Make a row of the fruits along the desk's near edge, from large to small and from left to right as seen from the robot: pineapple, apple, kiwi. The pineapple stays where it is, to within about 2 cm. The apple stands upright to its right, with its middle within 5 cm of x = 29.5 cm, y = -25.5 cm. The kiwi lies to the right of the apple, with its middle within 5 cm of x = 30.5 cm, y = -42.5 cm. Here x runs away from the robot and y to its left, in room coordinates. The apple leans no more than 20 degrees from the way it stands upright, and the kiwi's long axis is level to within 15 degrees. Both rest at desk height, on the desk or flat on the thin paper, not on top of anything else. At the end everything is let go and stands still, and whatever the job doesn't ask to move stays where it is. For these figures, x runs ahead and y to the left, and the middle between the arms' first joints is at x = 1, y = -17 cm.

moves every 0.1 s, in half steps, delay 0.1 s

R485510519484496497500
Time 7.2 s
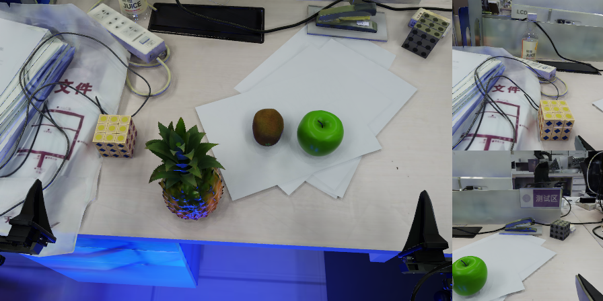C562 R569607294502496600600503498088 L424613303512507599599496489088

R473522538470492496500
R470516547465492493500
R470510547467492493500
R470512549465492493500
R470520547463492493500
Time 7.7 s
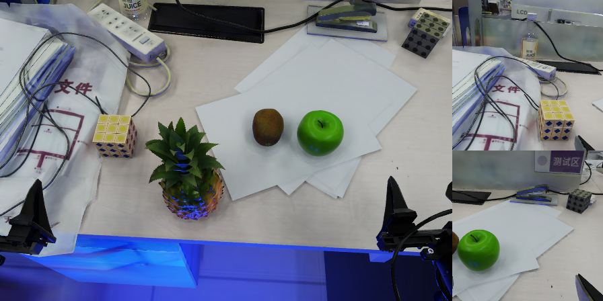C562 R561613303494524597600500506088 L424613303512507599599496489088

R470524547461492491500
R469526545461492491500
R469524545461492493500
R469526545459492493500
R467526543459490493500
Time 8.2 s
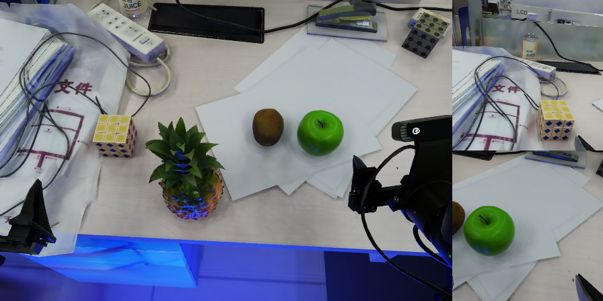C562 R553619314490555583599498514088 L424613303512507599599496489088

R465528541459490493500
R469526537461490495500
R472522528466492497500
R478518522472492496500
R487512509484494497500
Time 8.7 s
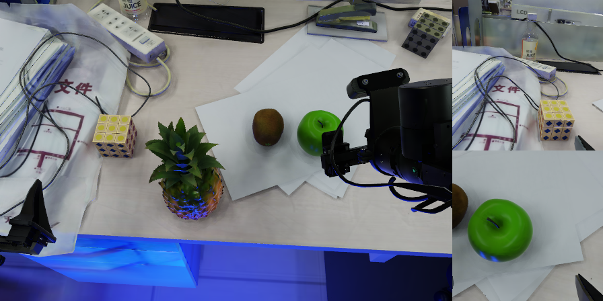C562 R546625325488578561598499521088 L424613303512507599599496489088

R491508507488496497500
R489506509488496497500
R487506511488496499500
R491506509488496499500
R491504507488496499500
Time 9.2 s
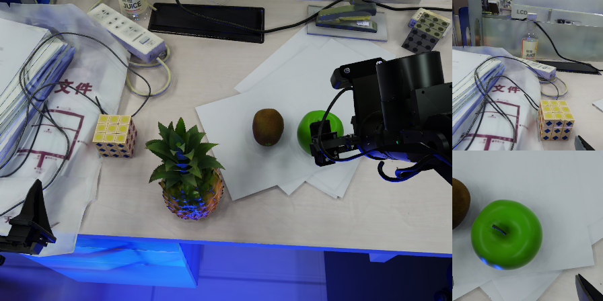C562 R544627328488584554597499523088 L424613303512507599599496489088

R491504507488494499500
R491506507488494499500
R492504503492496499500
hold
R498498498
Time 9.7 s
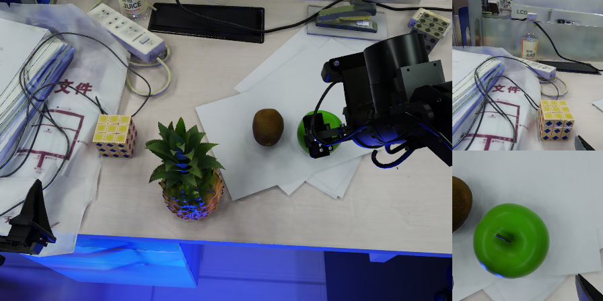C562 R542628330487588547597501525088 L424613303512507599599496489088

hold
hold
hold
hold
hold
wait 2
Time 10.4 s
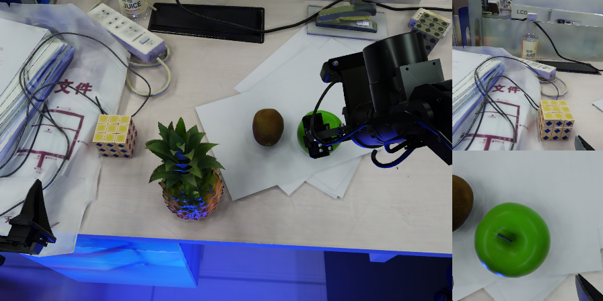C562 R542628330487588546597500525088 L424613303512507599599496489088

R493524513
R486552525
R486552525
R490544525502500500500
R490542531
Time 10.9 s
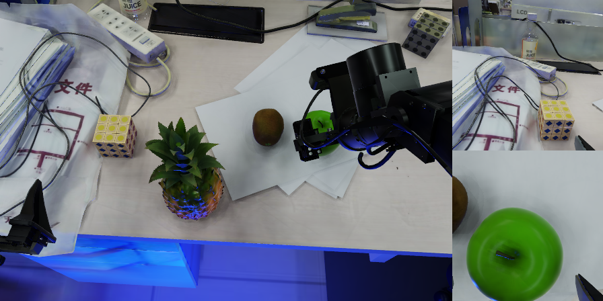C562 R540636333487588545596500527088 L424613303512507599599496489088

R492540527
R496532520
R497520516
R499518512
R501510508502500502495
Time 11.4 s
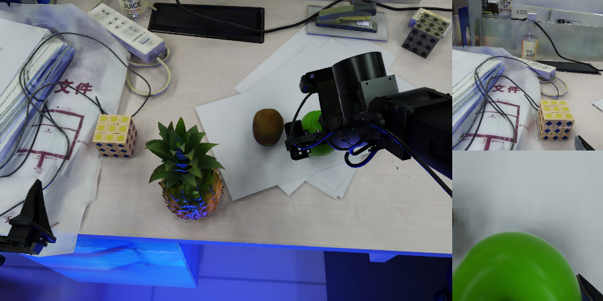C562 R538644337487588545596500527088 L424613303512507599599496489088

R500504506502500502495
R500500502500500500494
R500502500500500500494
R502502500500500500494
R502502500500500500494
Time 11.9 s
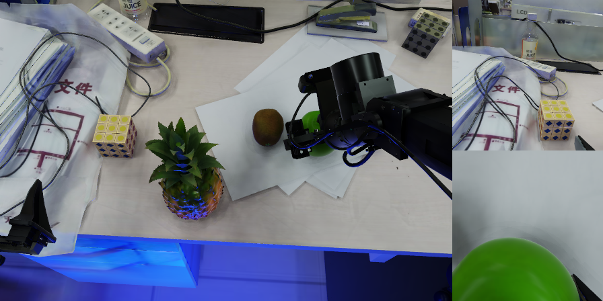C562 R538645338487588546596500527080 L424613303512507599599496489088

R502502500500502500494
R500502500500502500495
R502502500500502500495
R502486500500502500507
R502472500
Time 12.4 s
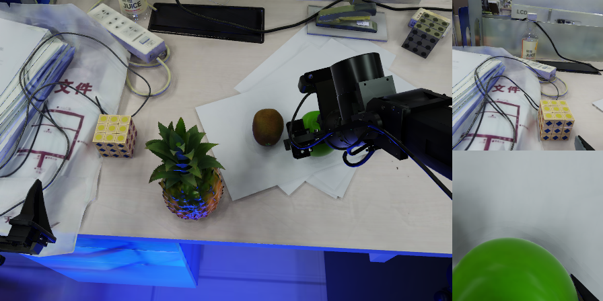C562 R538645338487588546596500527077 L424613303512507599599496489088

R504454500
R502442502
R502462500
R504486498
R504498498
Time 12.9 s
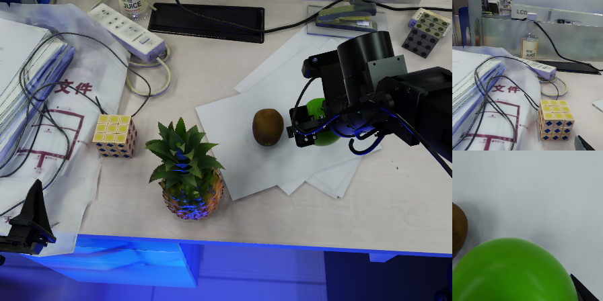C562 R538636338487588546596500527077 L424613303512507599599496489088

hold
hold
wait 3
R488498473
R474500446500498500500
R474500454
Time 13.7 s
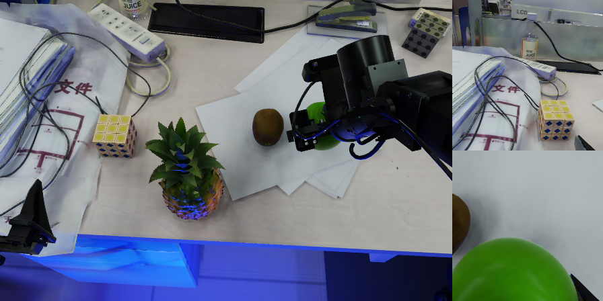C562 R537636335487588545596500528077 L424613303512507599599496489088

R474502456
R474502446502500500500
R471502442
R469504442
R471506440502500500500
